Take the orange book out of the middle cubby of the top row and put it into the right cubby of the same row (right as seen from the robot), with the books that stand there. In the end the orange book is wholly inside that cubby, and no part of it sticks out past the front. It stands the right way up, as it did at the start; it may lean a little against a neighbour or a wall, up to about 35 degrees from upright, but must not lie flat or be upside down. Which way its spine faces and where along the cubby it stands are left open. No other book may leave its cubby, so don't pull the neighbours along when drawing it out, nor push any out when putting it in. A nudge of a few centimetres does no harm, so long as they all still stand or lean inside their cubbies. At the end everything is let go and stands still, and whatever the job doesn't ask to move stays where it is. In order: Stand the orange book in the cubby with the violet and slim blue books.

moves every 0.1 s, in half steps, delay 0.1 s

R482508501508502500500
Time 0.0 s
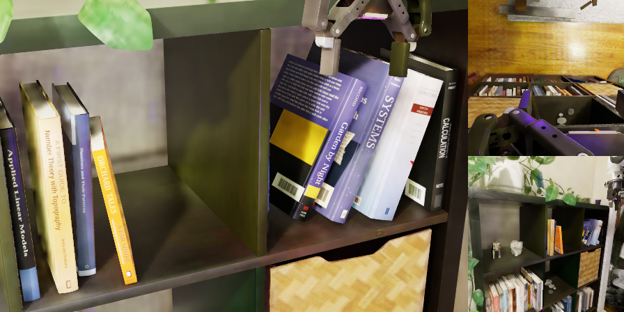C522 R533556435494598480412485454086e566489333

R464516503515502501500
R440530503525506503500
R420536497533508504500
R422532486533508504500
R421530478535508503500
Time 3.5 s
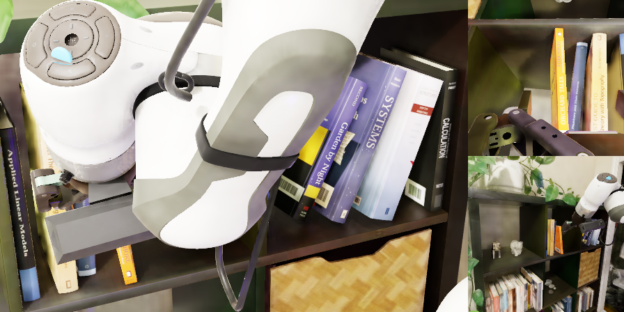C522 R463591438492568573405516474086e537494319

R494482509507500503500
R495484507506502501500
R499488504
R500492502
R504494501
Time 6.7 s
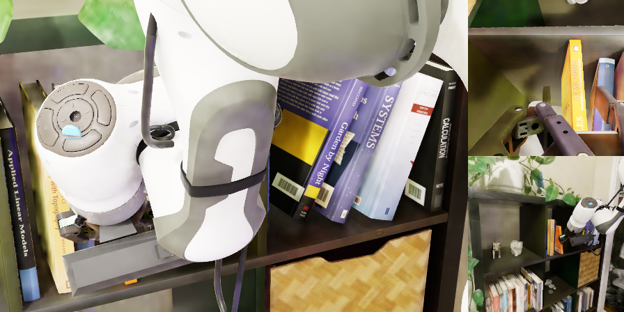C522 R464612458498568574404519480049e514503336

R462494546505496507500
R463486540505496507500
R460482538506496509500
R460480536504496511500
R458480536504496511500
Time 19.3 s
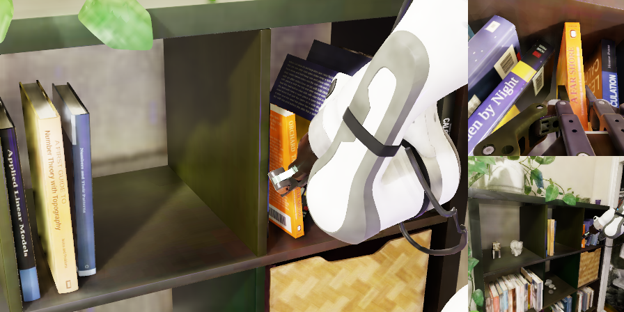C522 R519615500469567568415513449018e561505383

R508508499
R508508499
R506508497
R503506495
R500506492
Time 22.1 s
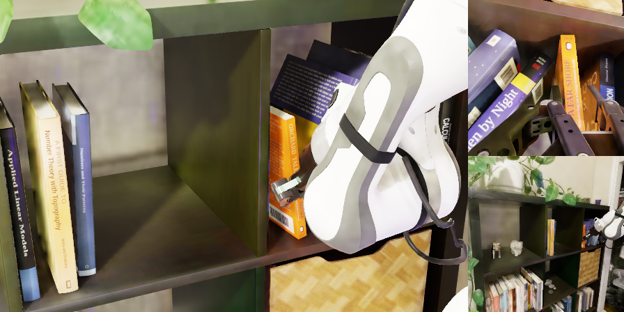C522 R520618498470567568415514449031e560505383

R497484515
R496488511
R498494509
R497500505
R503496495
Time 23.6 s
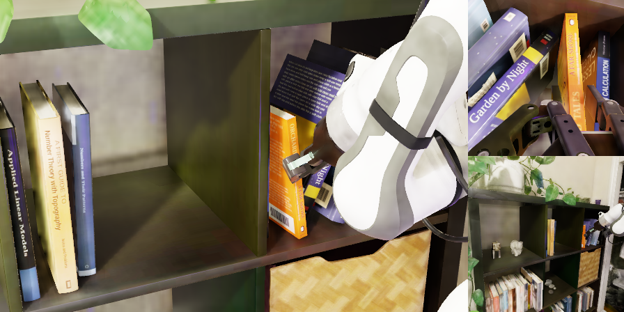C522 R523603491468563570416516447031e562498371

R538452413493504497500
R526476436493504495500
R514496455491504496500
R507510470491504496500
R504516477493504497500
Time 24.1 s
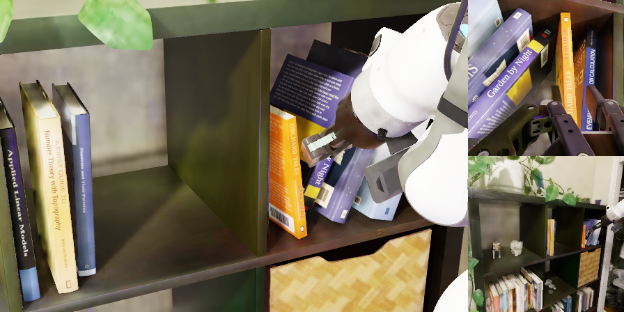C522 R528595482468564570416516448031e562493359

R504516481493502497500
R507514482493502497500
R507510484496502499500
R506504491
R505500493
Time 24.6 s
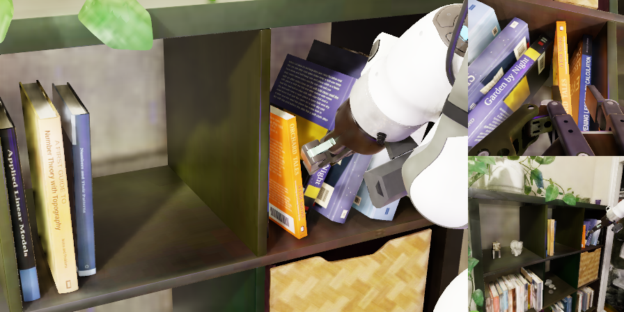C522 R528597480469566569416515448031e562493359

R501498496
R500496498
hold
hold
hold
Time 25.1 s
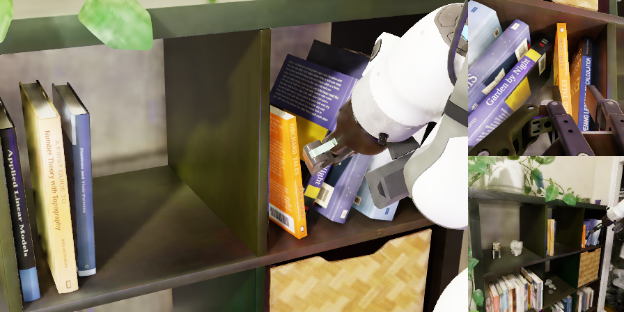C522 R528597480470566569416515448031e562492358

hold
hold
hold
hold
hold
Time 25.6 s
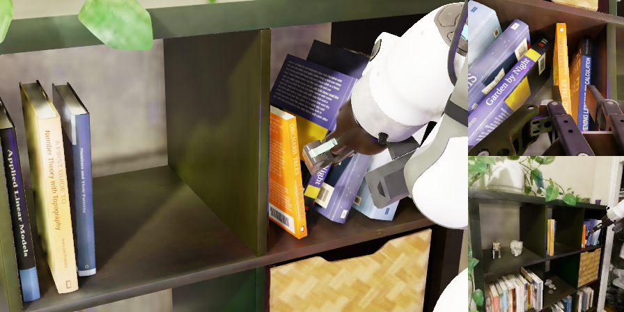C522 R528597479470566569416515448031e562492358

hold
hold
hold
hold
hold
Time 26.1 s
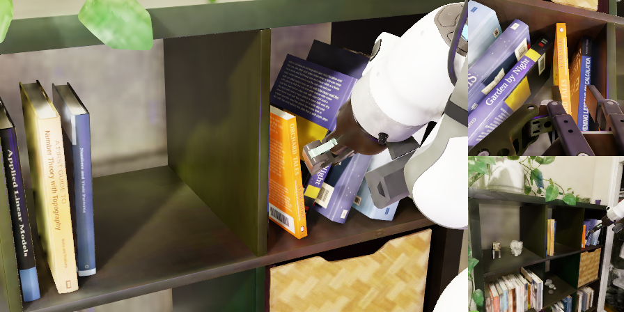C522 R528597479470566569416515448031e562492358

hold
hold
hold
hold
hold
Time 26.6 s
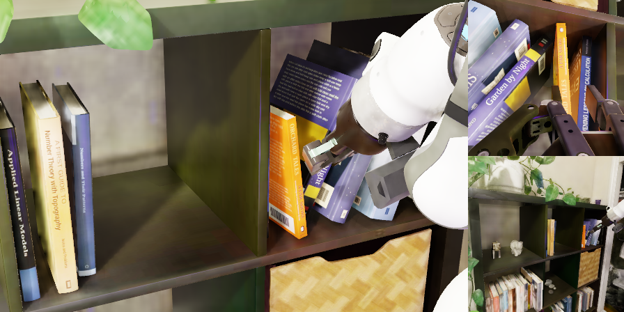C522 R528597479470566569416515448031e562492358

done
